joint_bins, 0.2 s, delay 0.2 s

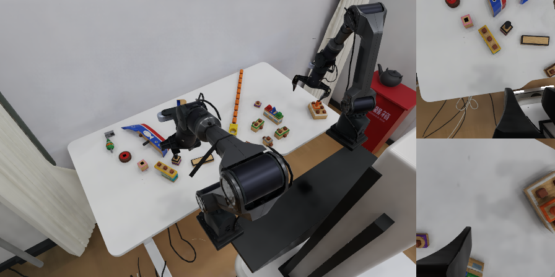R joints -24 111 -38 -2 9 43, 264 -431 116, 16 -10 -98, -89 -44 -10, 121. L joints -5 54 -32 5 50 0, 193 292 297, 33 1 -94, -17 -98 -7, 37. Camera -257 508 932, 53 -37 -77, -57 -82 0

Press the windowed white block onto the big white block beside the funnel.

139 137 117 149 140 133 248 128 128 128 128 128 128 74
